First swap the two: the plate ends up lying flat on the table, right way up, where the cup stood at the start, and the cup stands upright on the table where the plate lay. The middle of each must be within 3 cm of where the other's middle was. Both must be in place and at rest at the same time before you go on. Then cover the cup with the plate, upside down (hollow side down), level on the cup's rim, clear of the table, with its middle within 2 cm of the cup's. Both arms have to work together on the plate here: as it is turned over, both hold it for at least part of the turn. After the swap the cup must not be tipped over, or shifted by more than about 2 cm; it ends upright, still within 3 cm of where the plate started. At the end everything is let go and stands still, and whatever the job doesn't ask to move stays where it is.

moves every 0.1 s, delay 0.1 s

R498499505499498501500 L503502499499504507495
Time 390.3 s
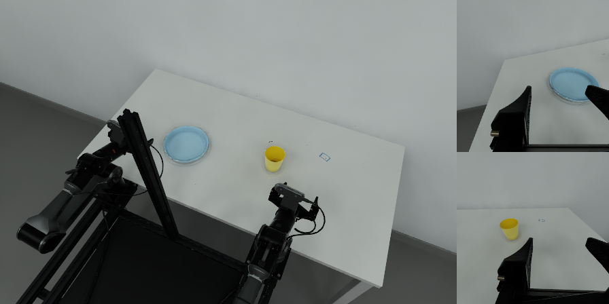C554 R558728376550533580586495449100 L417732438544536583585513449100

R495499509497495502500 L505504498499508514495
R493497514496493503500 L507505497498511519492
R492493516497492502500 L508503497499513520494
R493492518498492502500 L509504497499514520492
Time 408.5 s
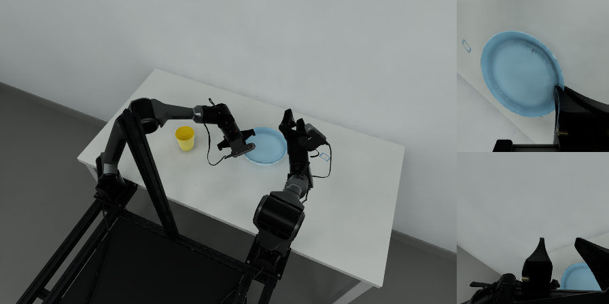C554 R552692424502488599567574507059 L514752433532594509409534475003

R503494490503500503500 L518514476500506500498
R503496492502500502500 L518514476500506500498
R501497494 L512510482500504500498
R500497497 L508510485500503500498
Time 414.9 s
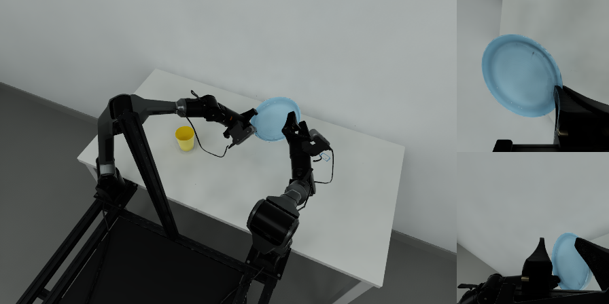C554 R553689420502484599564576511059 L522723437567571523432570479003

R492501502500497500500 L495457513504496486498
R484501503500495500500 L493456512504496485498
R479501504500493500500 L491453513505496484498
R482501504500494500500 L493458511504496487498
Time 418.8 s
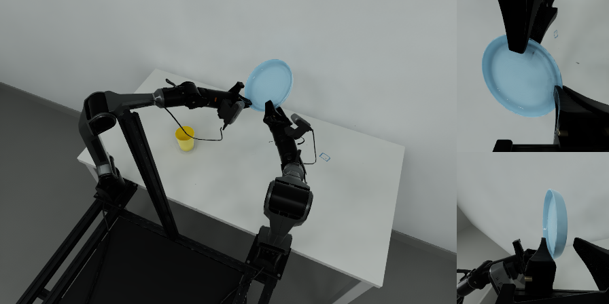C554 R535689435479482596560575527054 L517698445581548534456588482003

R500497513501500500491
R500498512501500500491
R500497512501500500495
R499497511
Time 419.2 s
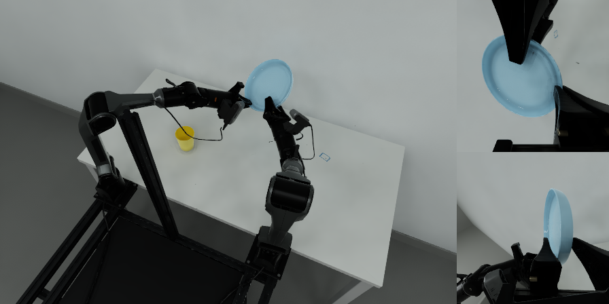C554 R534689438479481596560575528045 L517698445581548534456588482003

R499497511
R499498511
R500498508
R501499506
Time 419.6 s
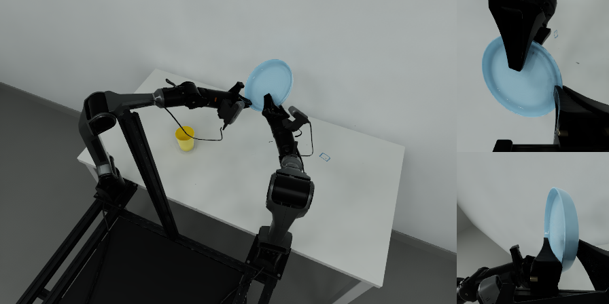C554 R534688441479480596560575528045 L517698445581548534456588482003

R501499504500500500460
R501499503500500500460
R501499503500500500471
R501498503500500500484
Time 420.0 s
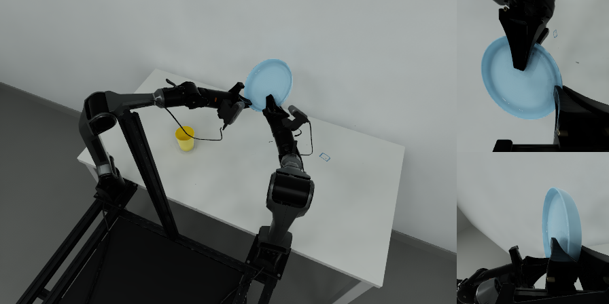C554 R534688442479481596560575528017 L517698445581548534455588483003

R500497502501499500484
R500498502501499500484
hold
hold
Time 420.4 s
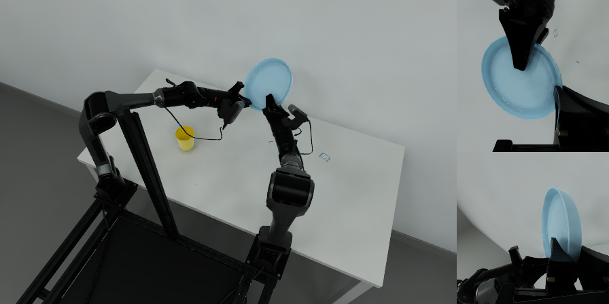C554 R534688442479481596559575528017 L517698446581548534455588483003

hold
hold
hold
hold
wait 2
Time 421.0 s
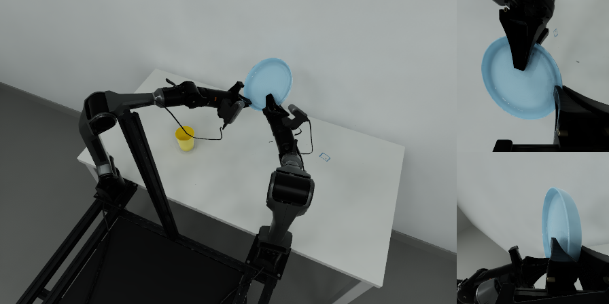C554 R534688442479481596559576528017 L517698446581548535455588482003

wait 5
R501491499503500493490 L504495501502500492498
R502482500506500486490 L508490503505500485498
R503476500508501480490 L512485504507500480498
R502472500509501478490 L513481505508500478498
R502471500509501478490 L514479505508500477498
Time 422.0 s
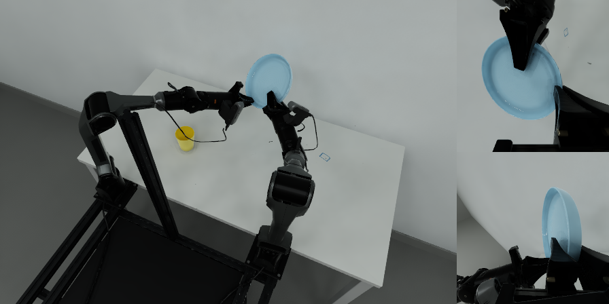C554 R534684443475479595569565533017 L519696447587534537468594487003

R502472500508501477490 L516479505508500477498
R503474500508501477490 L517480505507500477498
R502474500507501477490 L517479505507500477498
R501475500507500477490 L517479505507500477498
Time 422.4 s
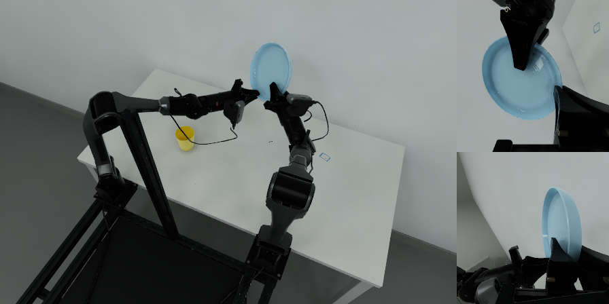C554 R536675443469475592582542539017 L524690449592508539492600498003

R501474500507500477490 L517478504507500477498
R501474500508500478490 L517476505507500477498
R500474500508501478490 L517474505508500477498
R500474500508501478490 L517473505508500478498
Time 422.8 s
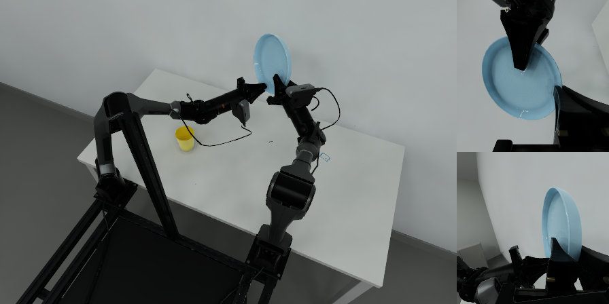C554 R538666444463476590589517542017 L530683451591482538517598506003

R500475501508500478490 L517472506508500478498
R500483501505500485490 L512481504505500485526
R498493501502500492490 L506491502502500492526
L502500501502500498517
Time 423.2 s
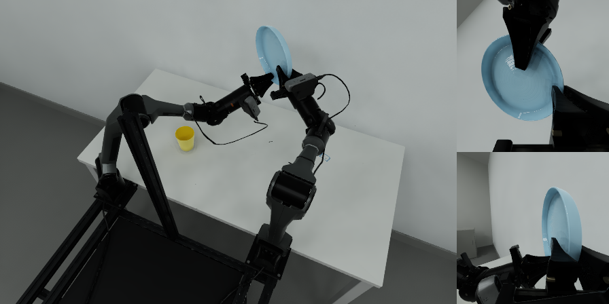C554 R538658444457476587590494543017 L534674452584459536539591511019

R501501502 L503507502503499502500
R502500502 L504510502504498504500
R502500502 L503509502504498504500
R502500502 L502506501503498503500
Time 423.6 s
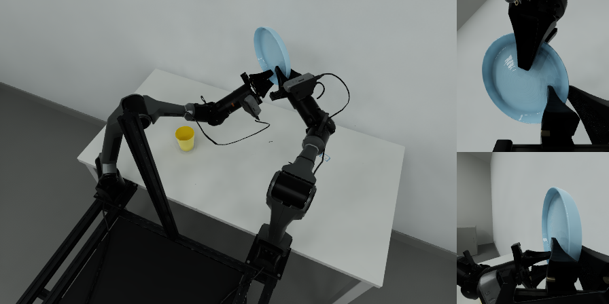C554 R537658444456477587590492543017 L535674452583458536541590511028

R503500502 L488509497502499506500
R503500502 L474513494500500511500
R502500502 L472512493499500511500
L469501505499497507500
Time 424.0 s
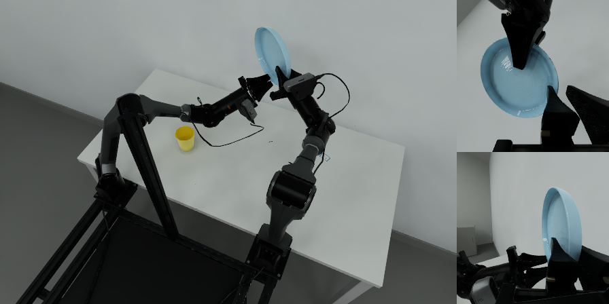C554 R538659444457478587590492542017 L531678451586464536534593513028

L467493517499494504500
L464491526499492504500
R498500500 L463489529499491504500
R498501501501500499490 L464489528499491503500
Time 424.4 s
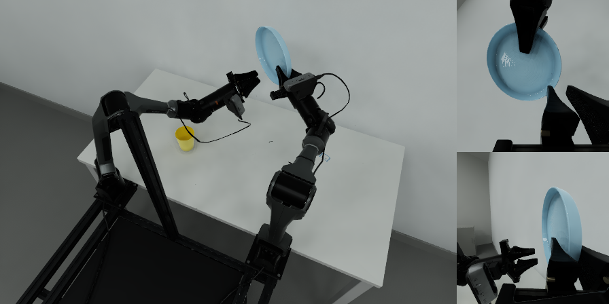C554 R538658444458477588591493542017 L521676456586469541528595514028

R497501501 L464490527499491503500
R498502501 L473493520499494503500
R489507506504500496490 L471493519499493503500
R481511510506500493490 L468493519499493503500
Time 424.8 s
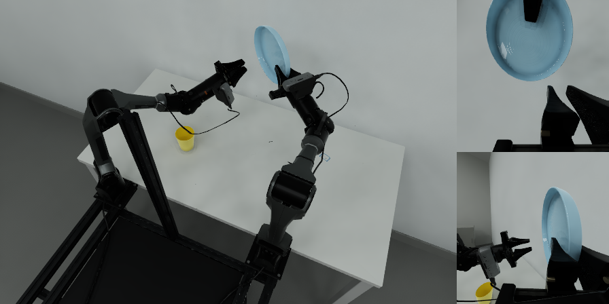C554 R537658445457476587590491542017 L510673464582471549524596516028

R475515513508500490490 L462492522498492503500
R481514510505500492490 L470493517499493502500
R479516510506501491490 L469494516498493502500
R475519511507502490490 L465495516498492502500
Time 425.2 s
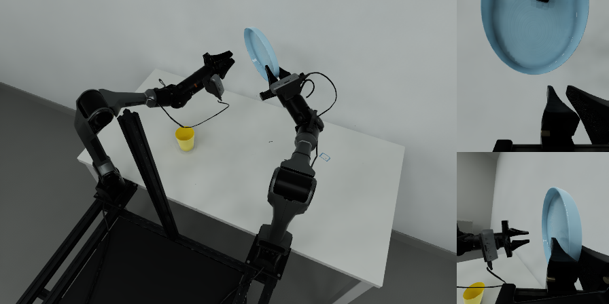C554 R529661448454473585589479541017 L500670471578473556521596517028

R469522512508502488490 L460495518498491502500
R476519510506502491490 L467496514498493501500
R476520508505503490490 L466496513498492502500
R473521508506503489490 L463497512497492502500
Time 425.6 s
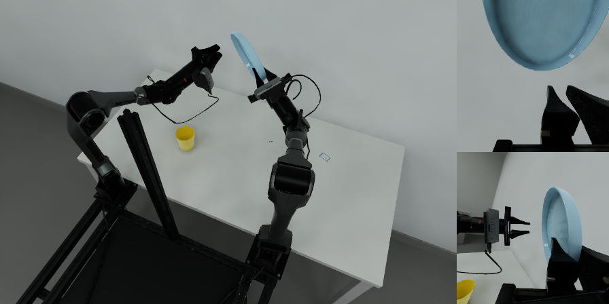C554 R520666452452472583586466538017 L489667476574475563518597518028

R469524508507503487490 L457496514497491502500
R475520506505503490490 L466497510498492501500
R476521504504503490490 L466498508498492502500
R473523504505503489490 L462499508497492502500
